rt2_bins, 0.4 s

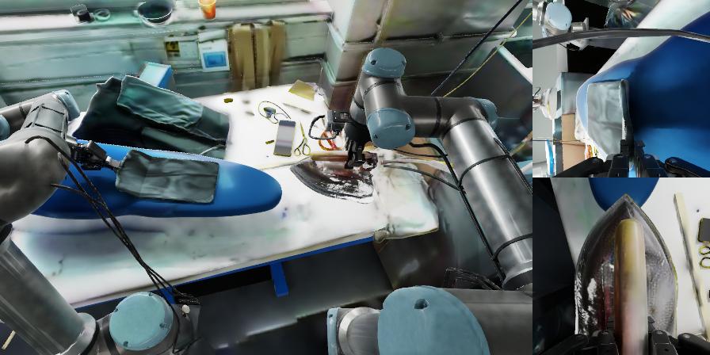R 416 -164 268, 0 0 -100, 100 3 0, 30. L 421 507 183, -3 -87 -50, 1 50 -87, 9. Camera -126 40 972, 56 2 -83, 5 -100 1

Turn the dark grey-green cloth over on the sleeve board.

0 128 128 128 128 128 128 254 128 130 126 128 128 128 254
